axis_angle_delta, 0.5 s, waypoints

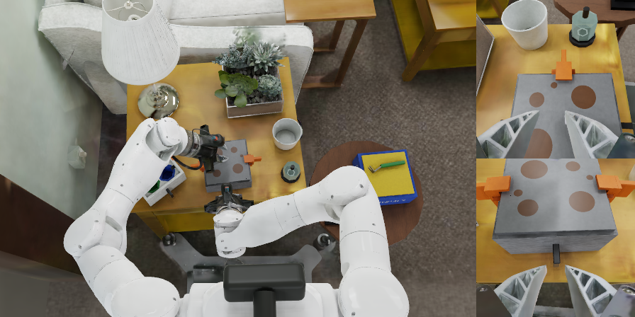R 362 56 79, 57 1 -82, 3 -100 1, 27. L 497 67 125, 13 -57 -81, -99 -11 -8, 27. Camera -11 26 1423, 35 0 -94, -4 -100 -1

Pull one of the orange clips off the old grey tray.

right rotation: 0.63 -0.47 -0.62 0.1; gripper: 2.6
left position: -1.0 11.2 -1.2; rotation: 0.89 0.35 -0.29 16.6; gripper: 2.6
